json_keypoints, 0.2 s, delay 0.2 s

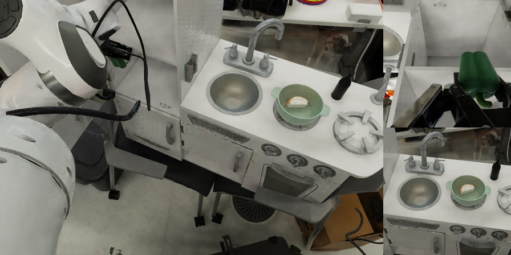R 771 63 477, 50 -34 -79, 55 83 -1, 42. Camera 207 12 1034, 51 -11 -86, -21 -98 0
{"arm": {"points": [711.0, 104.0, 572.3, 754.1, 37.2, 477.2, 788.5, 88.8, 476.8]}}

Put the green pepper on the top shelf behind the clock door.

{"arm": {"points": [807.3, 86.3, 575.0, 866.3, 34.6, 483.5, 878.2, 52.9, 483.5]}}
